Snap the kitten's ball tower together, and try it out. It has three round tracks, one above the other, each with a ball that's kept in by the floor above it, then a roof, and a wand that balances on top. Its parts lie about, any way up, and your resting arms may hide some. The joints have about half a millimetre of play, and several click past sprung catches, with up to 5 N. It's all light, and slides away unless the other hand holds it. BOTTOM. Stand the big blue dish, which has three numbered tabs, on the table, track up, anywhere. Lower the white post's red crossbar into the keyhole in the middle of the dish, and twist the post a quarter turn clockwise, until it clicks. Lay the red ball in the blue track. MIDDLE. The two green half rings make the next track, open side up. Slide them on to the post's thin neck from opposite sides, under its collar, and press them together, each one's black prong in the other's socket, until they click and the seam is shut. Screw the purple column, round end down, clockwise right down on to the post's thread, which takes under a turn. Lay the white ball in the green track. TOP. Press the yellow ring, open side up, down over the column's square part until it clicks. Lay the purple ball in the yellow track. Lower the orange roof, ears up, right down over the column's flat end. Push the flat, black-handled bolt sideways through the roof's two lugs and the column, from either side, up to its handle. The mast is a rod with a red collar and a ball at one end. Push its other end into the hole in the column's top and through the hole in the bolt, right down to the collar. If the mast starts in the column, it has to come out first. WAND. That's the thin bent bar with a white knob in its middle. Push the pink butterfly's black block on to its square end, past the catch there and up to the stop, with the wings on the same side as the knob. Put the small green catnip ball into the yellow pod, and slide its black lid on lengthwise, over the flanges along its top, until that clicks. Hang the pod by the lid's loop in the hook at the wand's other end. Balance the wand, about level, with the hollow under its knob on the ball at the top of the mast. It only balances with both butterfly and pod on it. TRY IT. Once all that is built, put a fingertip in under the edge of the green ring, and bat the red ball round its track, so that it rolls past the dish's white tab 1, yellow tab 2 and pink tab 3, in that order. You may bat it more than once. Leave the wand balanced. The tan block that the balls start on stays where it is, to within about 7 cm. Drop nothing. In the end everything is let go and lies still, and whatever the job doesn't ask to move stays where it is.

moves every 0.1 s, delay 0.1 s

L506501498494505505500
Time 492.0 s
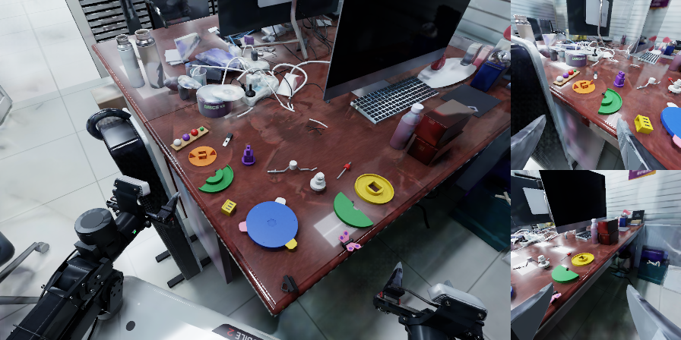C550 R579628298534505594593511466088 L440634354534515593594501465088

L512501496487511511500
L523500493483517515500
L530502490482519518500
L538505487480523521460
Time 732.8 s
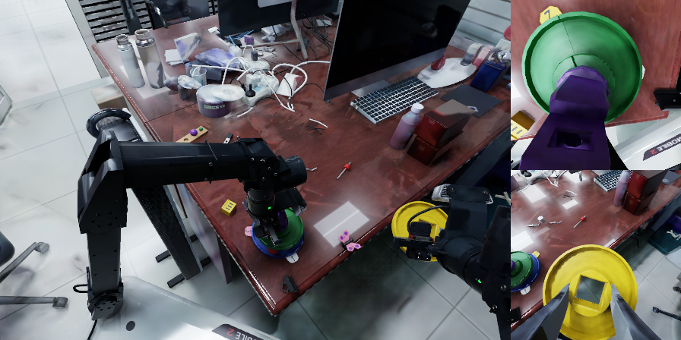C550 R577611313509564576599501487048 L502649334505600501535499406032

L501496500
L501491500
R486503505497494501490 L499485500
R472505511494489502490 L498482499
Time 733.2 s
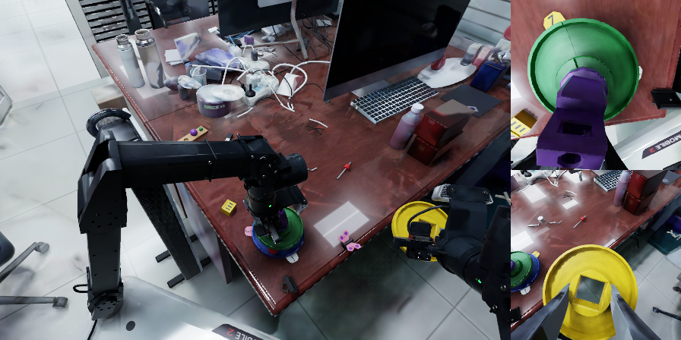C550 R576611314508565576599501489048 L503646334505600501535499406032

R459509514492487502490 L494473500
R456511515491488501490 L490465502
R451512517491488500490 L478460509502498497500
R447513519491488500490 L468461514503495495500
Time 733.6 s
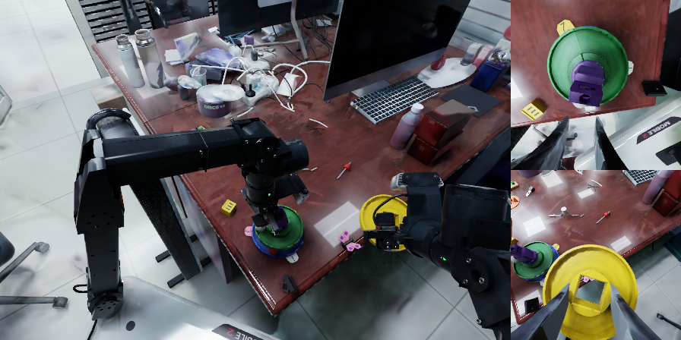C550 R559614321493572569600502508048 L500635335507600502535499406032

R443514520491488500490 L457466522505492491500
R441515521491488499490 L452473526507490488500
R443515520492488498490 L453479528509489486500
R445515520492488497490 L458482528511489485500
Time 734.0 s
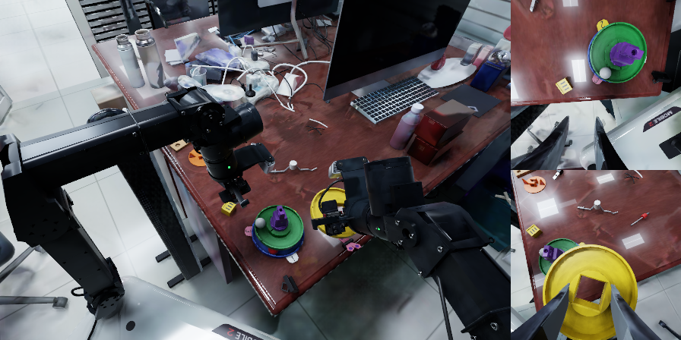C550 R535619330482579559597502526048 L481622345520597512548501412032

R451515518493488497490 L466487524513490487500
R455517515493489497490 L471489522514490487500
R464520511494490496490 L486494514510494492500
R470522509495490496490 L498497508505498496500
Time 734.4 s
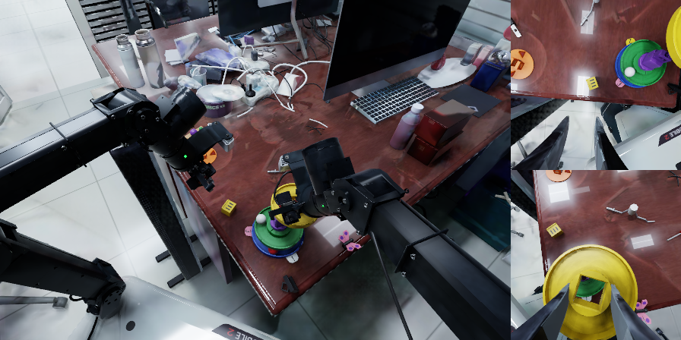C550 R517625337477584549592502540048 L469618352531590530560506420032

R484514504497494497490 L503501504
R494505501499497499490 L502501502
L502501502
L502500502
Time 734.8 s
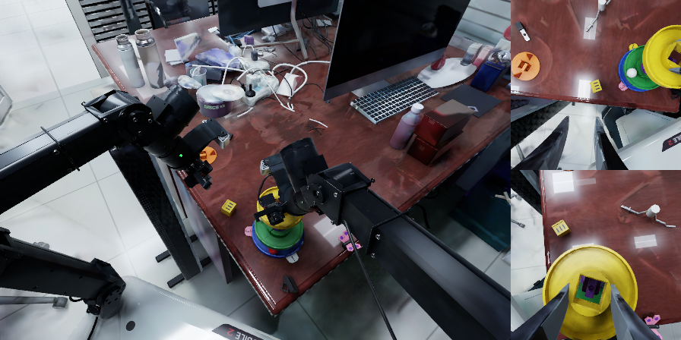C550 R513629339477586546590501544048 L469618352532590530560506420032

L502500502
L502500502
L502501502
L502500502
L501500502
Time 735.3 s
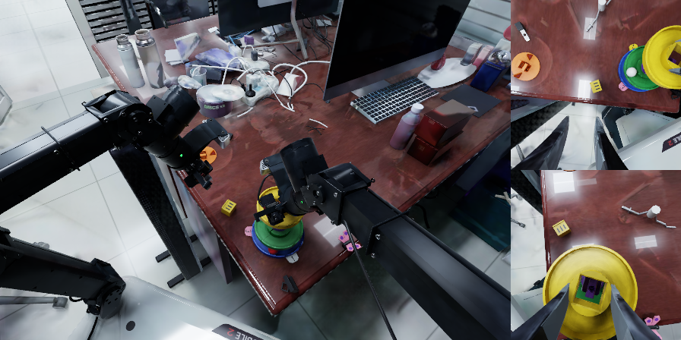C550 R513629339476586546590501544048 L469618353532590531560506420032

hold
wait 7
R501502499
R501504499499499499490
R500507500
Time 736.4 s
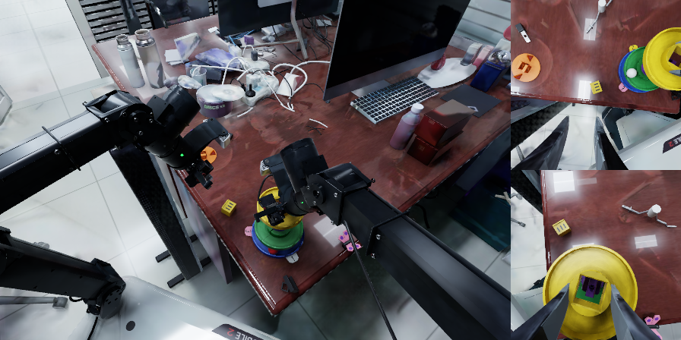C550 R513629338476586546589501545048 L470618353532589531559506420032

R500509500
R500510500
R499510501
R499510502
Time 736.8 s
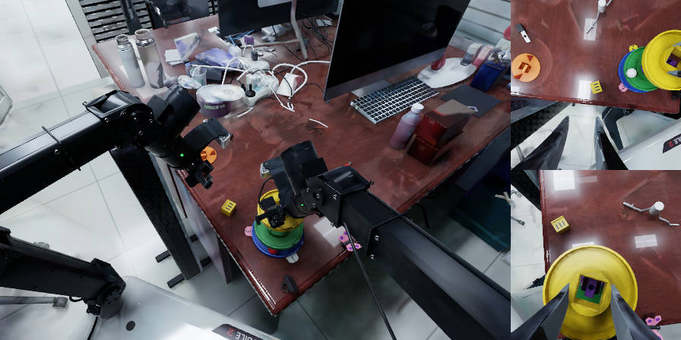C550 R514631338477586545589501545048 L470618353532589531559506420032

R499509501
R499509501
R499510501
R500509501
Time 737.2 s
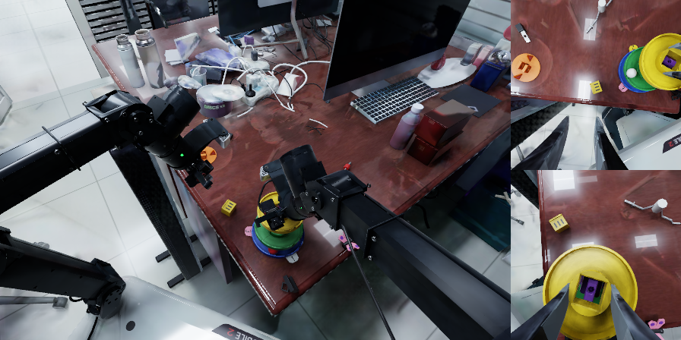C550 R513634338477586545589501545048 L470618353532589531559506420032

R500510501
R499510502
R499509501
R499509501
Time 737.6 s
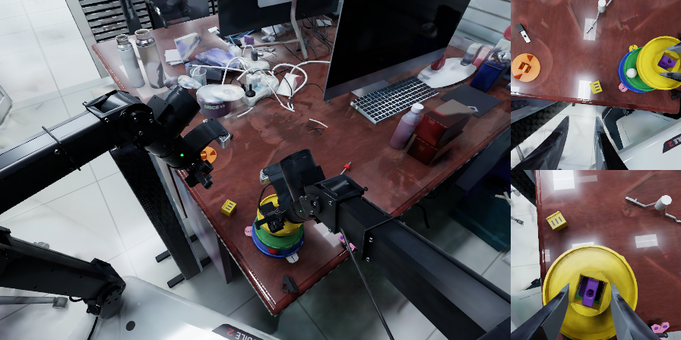C550 R514636338477586545589501545048 L470618353532589531559506420032

R499510501
R500510501
R500510500
R499510500
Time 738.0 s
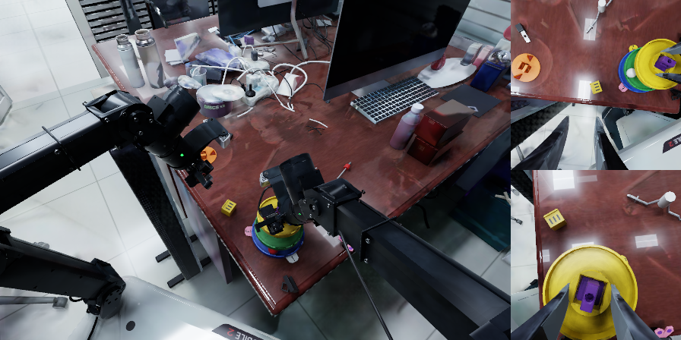C550 R514638338476586545589501545048 L470618353532589531559506420032

R499510500
R500511500
R500512500
R500511500
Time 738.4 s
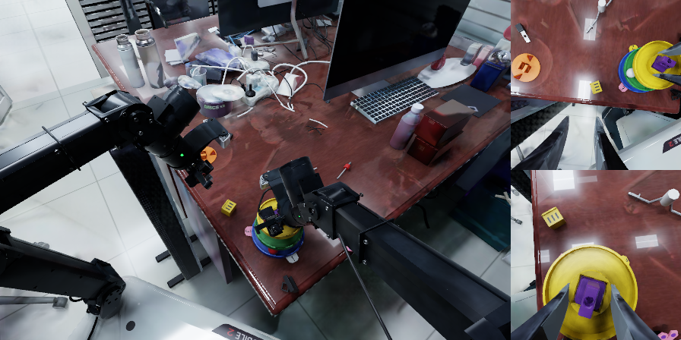C550 R513641338476586545589501545048 L470618353532589531559506420032

R500511500
R500511500
R500511500
R500508500
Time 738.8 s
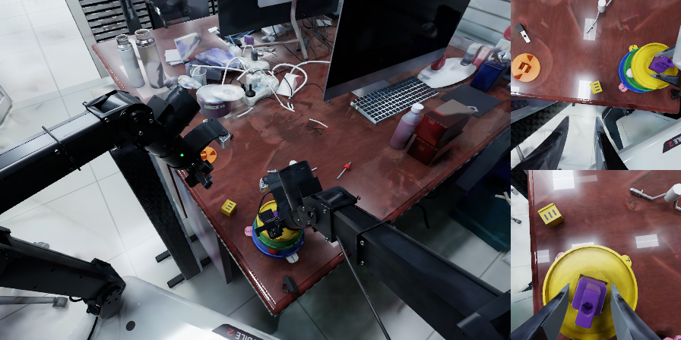C550 R513643338476586545589501545048 L470618353532589531559506420032

R500506500
R500506500
R500506500
R500506500
R500505500
R500505500
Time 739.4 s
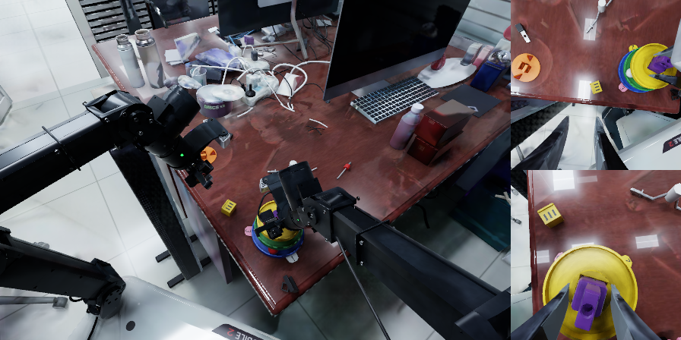C550 R513643339476586546589501545048 L470618353532589531559506420032

R500505499
R500505499
R500505500
R500505500
R500505499
R500505500
R500505500
R500505499
R500505499
R500505500
R500505500
R500505499
R500505499
R500505500
R500505500
R501501499
R501496498
R501497497500500500514
R501498498500500500510
R501499499500500500508
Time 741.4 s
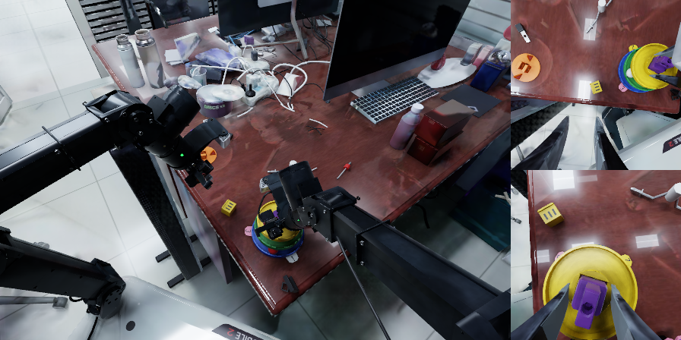C550 R514643338476586545589501545057 L470618353532589531559506420032

hold
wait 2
R501494497
R502488496
R503478494
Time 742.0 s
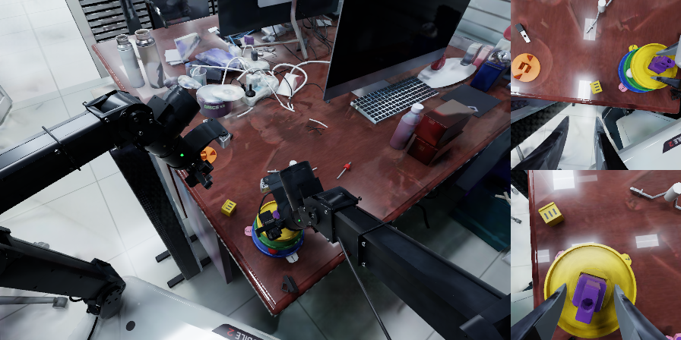C550 R514641337476586545589501545057 L470618353532589531559506420032

R503472493
R509468491
R514467489
R526469485500503501500 L496491511500494499500
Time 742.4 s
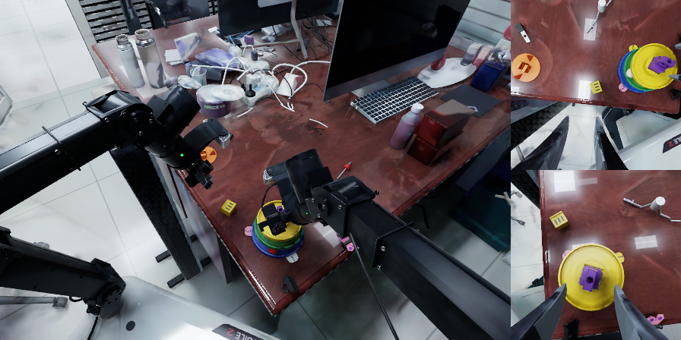C550 R517629335476585546589501545057 L470618353532589531559506420032

R535472483501506501500 L491482521500488498500
R546477480503510502500 L486482533500485498500
R553481478504512503500 L482489538500485499500
R558484477506514503500 L480498544499485499506
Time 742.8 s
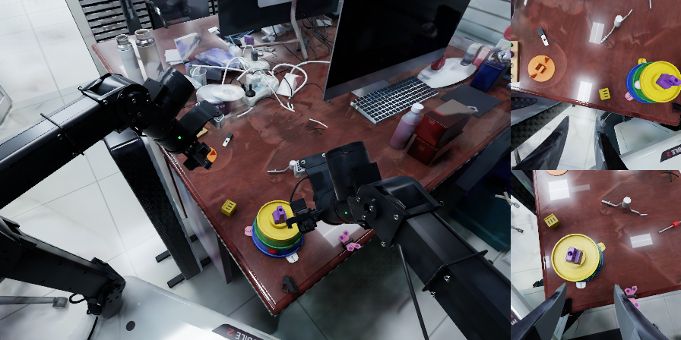C550 R534619328479582553594502534057 L466613365529589536571505430032

R561486478508516503500 L480500548500485498506
R560490479508517502500 L480505554501485497500
R558490481509517502500 L480508558501484497500
R553491484510515501500 L479514560501484497500
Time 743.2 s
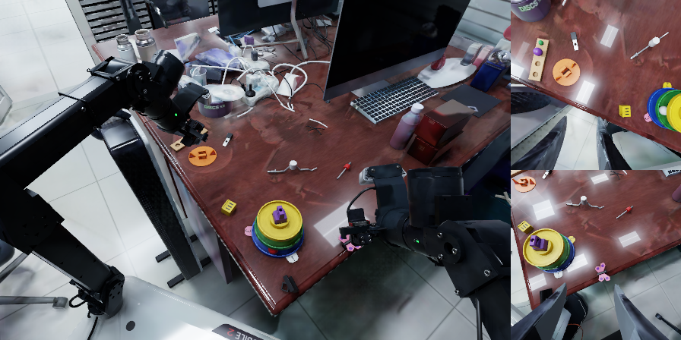C550 R558613319491575565599502511057 L457616385523589540584503446037

R548492485510514500500 L479518561502484497500
R541494488510515499500 L480522559503485497500
R537495490510516498500 L482524557503486497500
R522497496507510499500 L484527551503487498500
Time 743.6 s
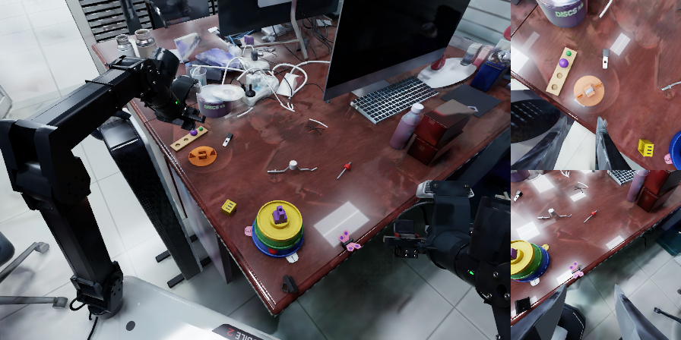C550 R575611313506566575600501491057 L449626407517588545593501463037

R509498500503504500500 L485528547503488498500
R502500502 L489529540503490498500
L491528536503491499500
R500500502 L495528530503494499500
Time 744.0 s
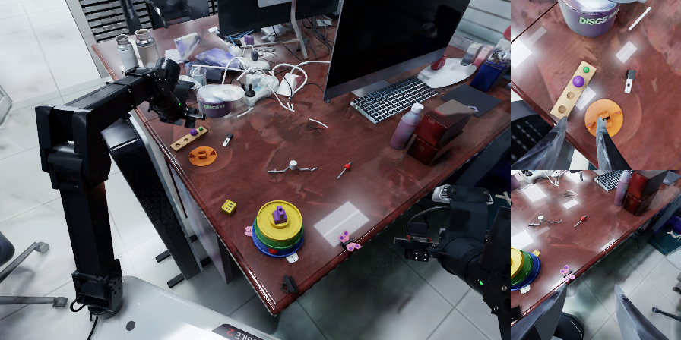C550 R577611312509564576599500488057 L445640421513587547597499475037

L497529525502496500500
L498516515
L498503507
L498494504
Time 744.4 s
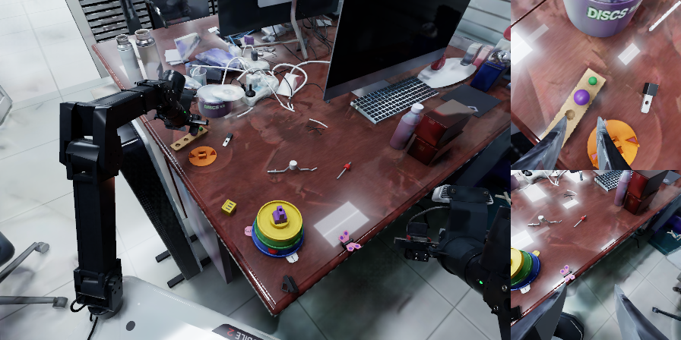C550 R577611312509565576599501488057 L445649426512587547597499477037

L498494504
L498494503
L499494502
L499495502
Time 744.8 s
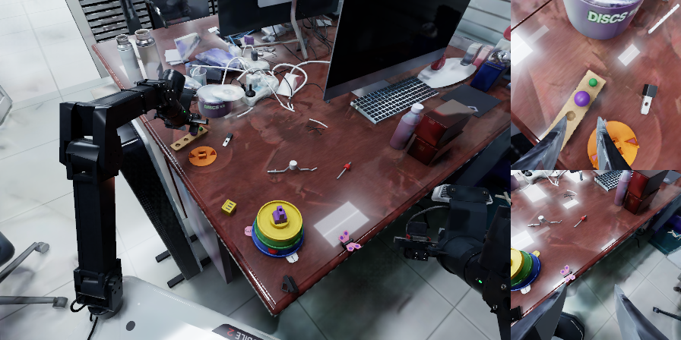C550 R577611313509564576599501488057 L444648427511587548597500478037

L499495502
L499495502
L498495502
L498495502
L499495502
L499495502
L499496502
L499496501
L499496501
L499496502
L499496501
L499496501
L499496501
L499496501
L499496501
L499496501
L500497501
L500498501
L500498501
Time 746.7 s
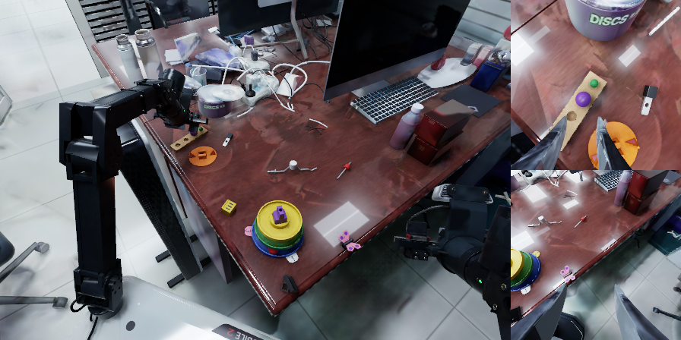C550 R577611313509564576599501488057 L444648427511587548598500478037

L500498501
L500505506
L501512509
L501517510
L500518508
L500513507
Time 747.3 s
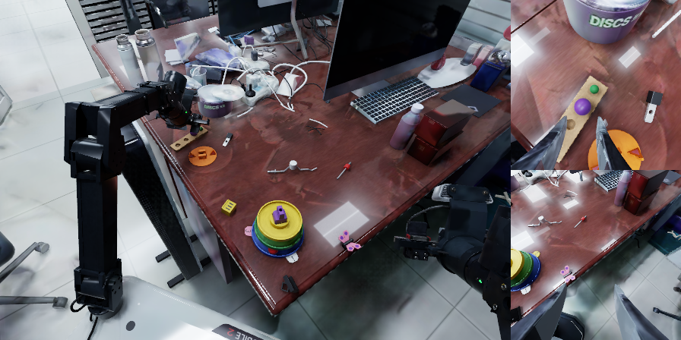C550 R577611313509564576599501488057 L445652430511587549598500478037

L500510506
L500510505
L500510505
L500510505
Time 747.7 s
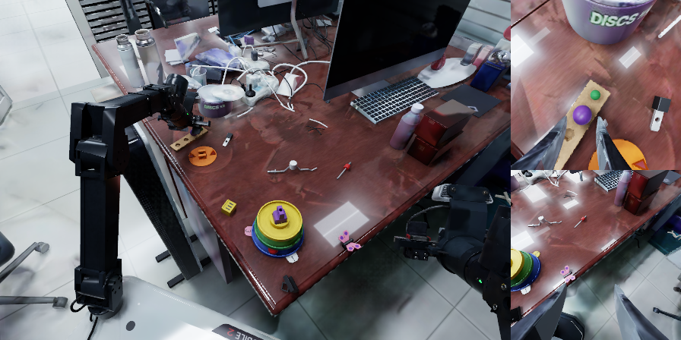C550 R577611313509564576599501488057 L445655432511586549598500478037

L500510505
L500507503
L500505501
L500503501
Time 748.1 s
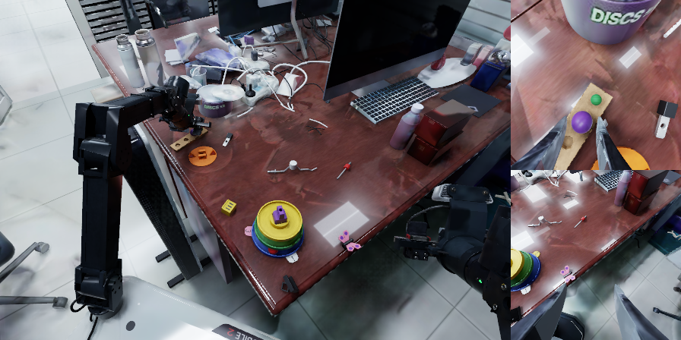C550 R577611313509564576599501488057 L445656433511586549598500478037

L500503501
L500504500
L500504499
L500504499
L500504499
L500505499
L500505499
L500504499
L500504499
L500504499
L500504499
L500504499
L500504499
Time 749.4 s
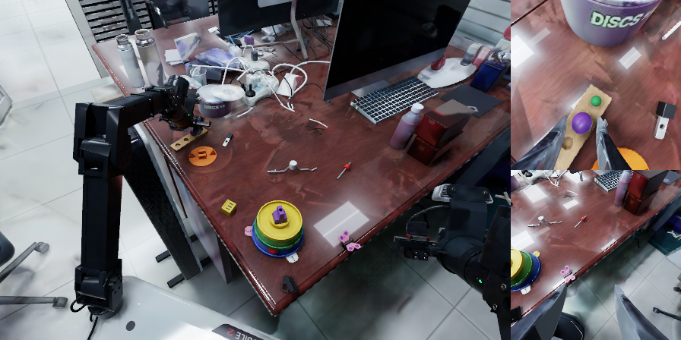C550 R577611313509564576599501488057 L445656434511586550598500478037

L500503499
hold
L500501499500500500462
L500501499500500500462
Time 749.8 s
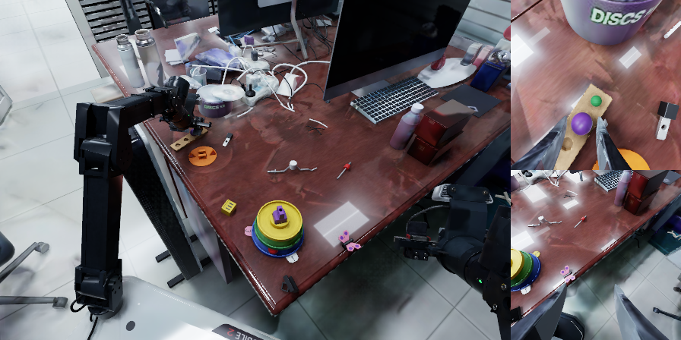C550 R577611313509564576599501488057 L445657433511586549598500478025

L500501500500500500475
L500501499500500500476
L500501499500500500476
hold
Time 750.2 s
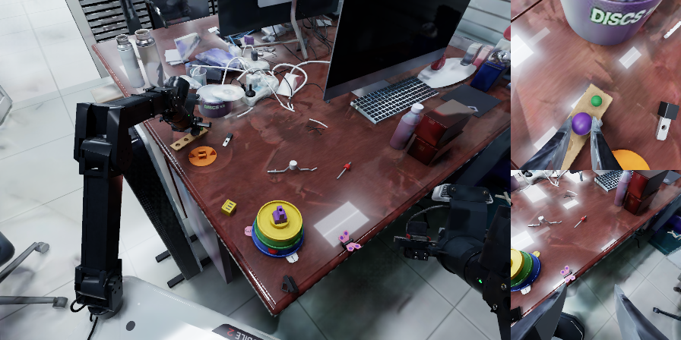C550 R577611313509564576599501488057 L445657434511586550598500478025

hold
hold
hold
L504487492
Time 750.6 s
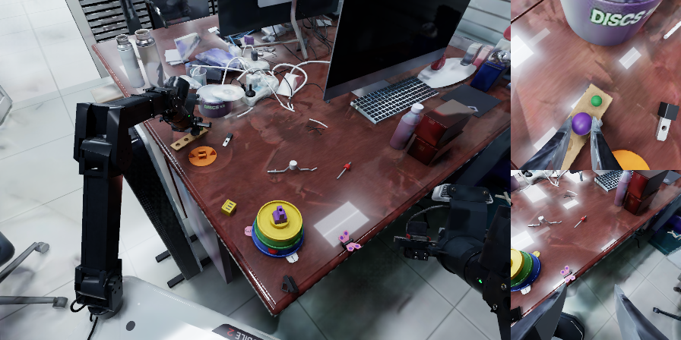C550 R577611313509564576599501488057 L445657434511586550598500478025

L509473485
L514467474499502500490
L521467468499504500490
L525475460497507501490
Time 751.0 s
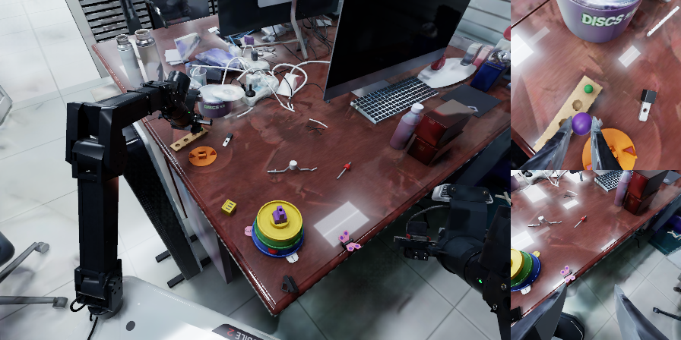C550 R577611313509564576599501488057 L449647425512587548597500476025

L526479456495510501490
L530480451493513502490
L532480447493516503490
L536482441492518504490
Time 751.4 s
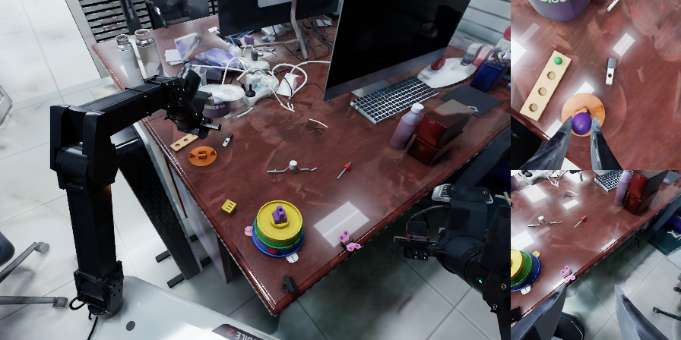C550 R577611313509564576599501488057 L460640408516591539592500462025

L537484437491520504490
L537486435491521505490
L537487434491521505490
L537489434492521506490
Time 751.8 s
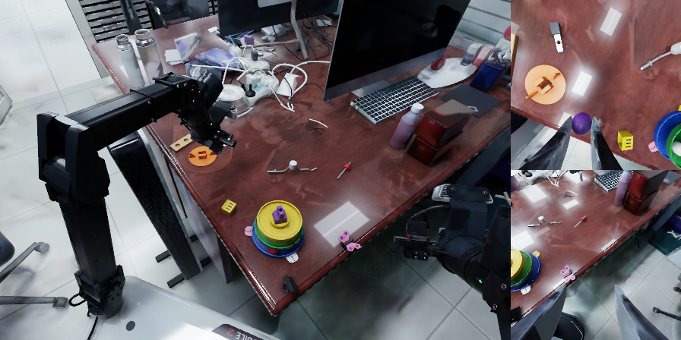C550 R577611313509564576599501488057 L475634384519595525579500439025

L536490435492521507490
L533491439493520508490
L531492442494519508490
L528496447495518508490
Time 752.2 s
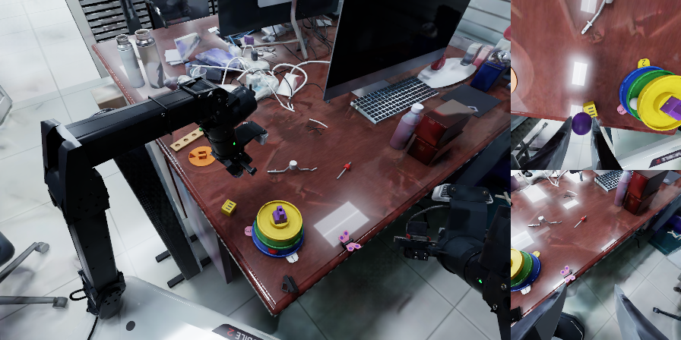C550 R577611313509564576599501488057 L490631360516598511560500420025

L527500450495517508490
L524503455496516508490
L523505458496515508490
L519514466497511506490
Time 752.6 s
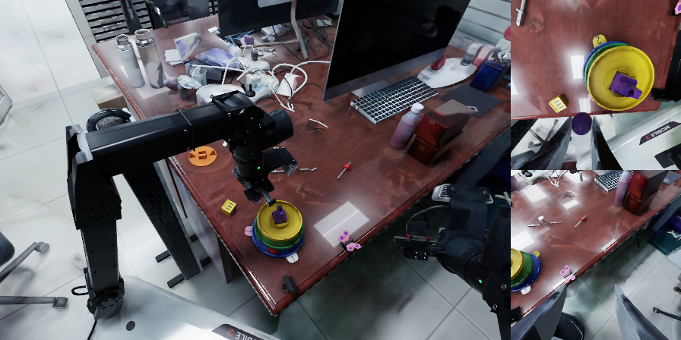C550 R577611313509564576599501488057 L500632342508600503540500409025

L515522472498508504490
L508516485500503502490
L505506496
L502500501
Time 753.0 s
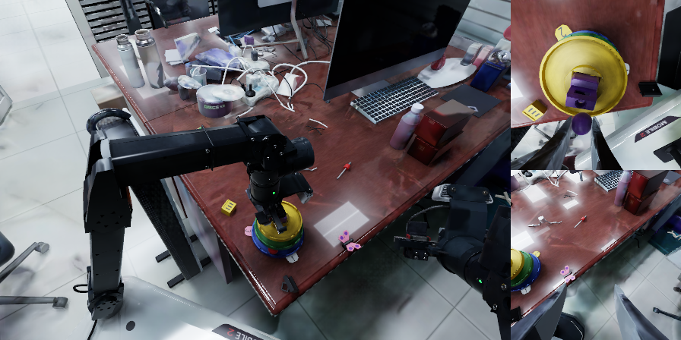C550 R577611313509564576599501488057 L504637334505600501534499406025

hold
hold
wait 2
L500504500
L500509499
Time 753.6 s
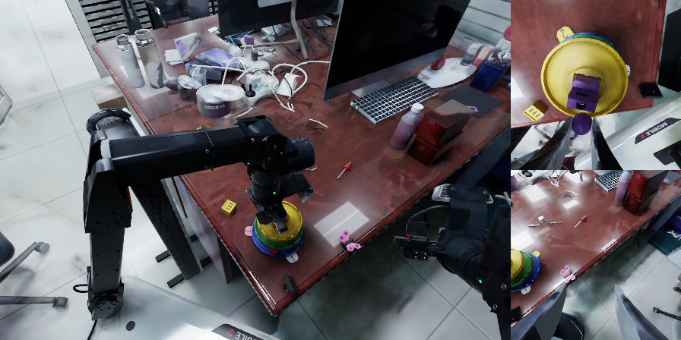C550 R577611313509564576599501488057 L504638335505600502534500406025

L500512499
L501511499
L501506500
hold
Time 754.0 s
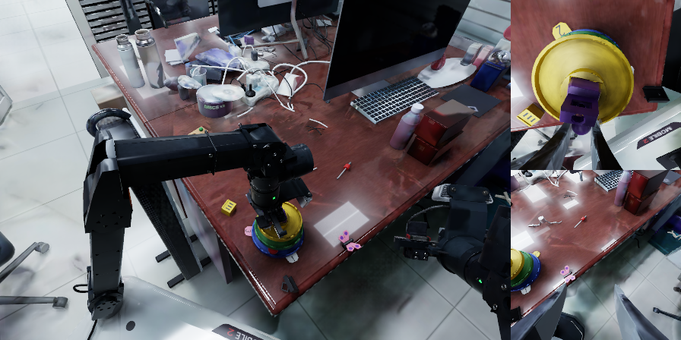C550 R577611313509564576599501488057 L504642335504600502534500406025

L500500500500500500514
L500500500500500500508
L500500500500500500506
hold
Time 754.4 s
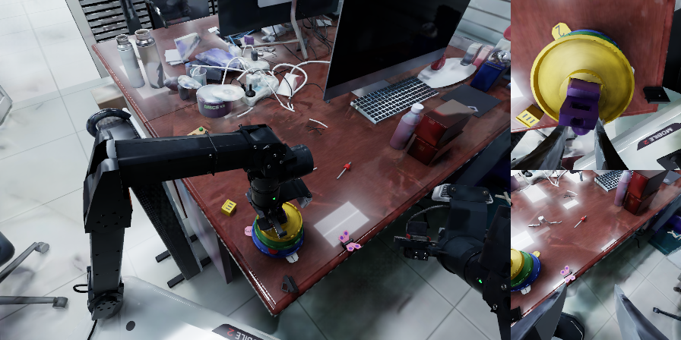C550 R577611313509564576599501488057 L504642335504600502534500406033

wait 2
L500495499
L499491499
L498484499
L497480499
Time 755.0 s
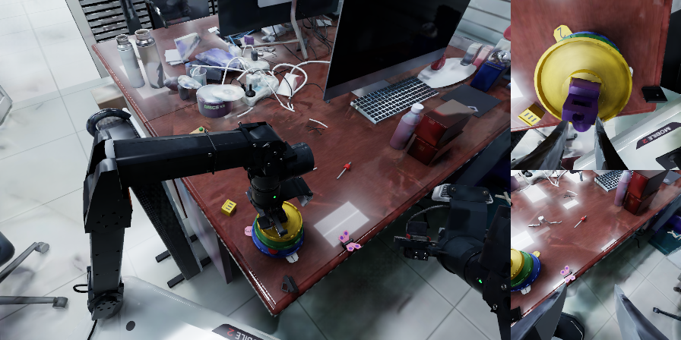C550 R577611313509564576599501488057 L504639335505600502535500406033

L492474506
L485470513
L476477524498502501500
L469485532498503500500
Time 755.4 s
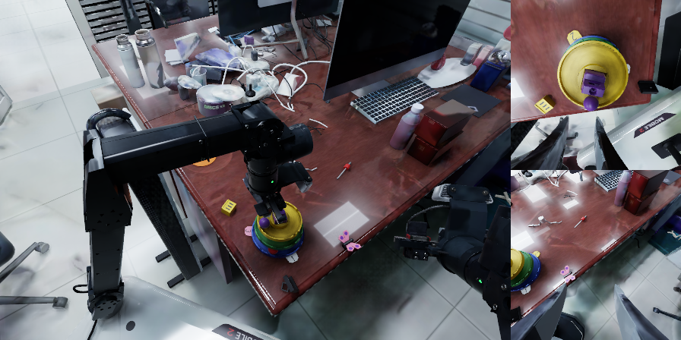C550 R577611313509564576599501488057 L501629340505600502535500406033

L465493539497504499513
L465495543497505497513
L463500547497507496508
L461503550498508495500
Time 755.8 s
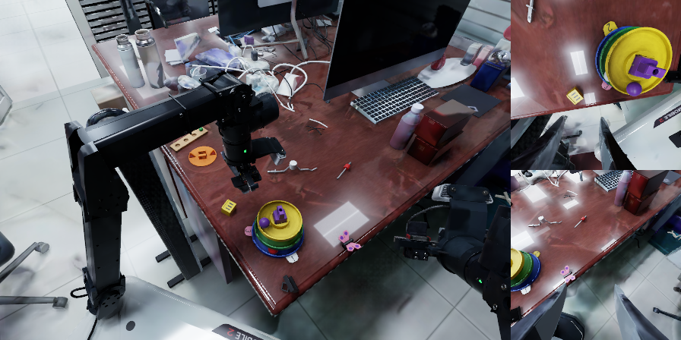C550 R577611313509564576599501488057 L487628357508600499533497406045

L460508553499508494500
L461511555500508493500
L463513555501508492500
L465514554502508492500
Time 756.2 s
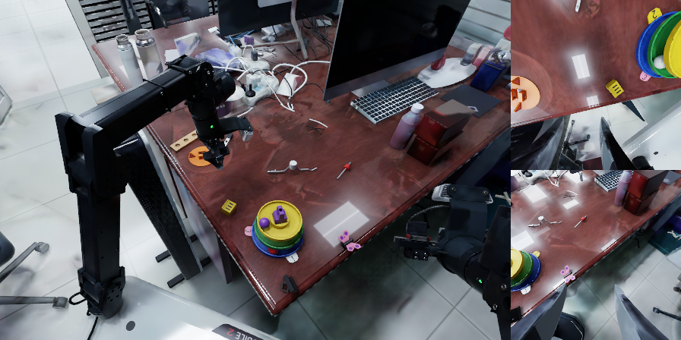C550 R577611313509564576599501488057 L470632379514599498528494404045

L469515550503508493500
L471516547504508493500
L475518542505507493500
L480519539505507493500
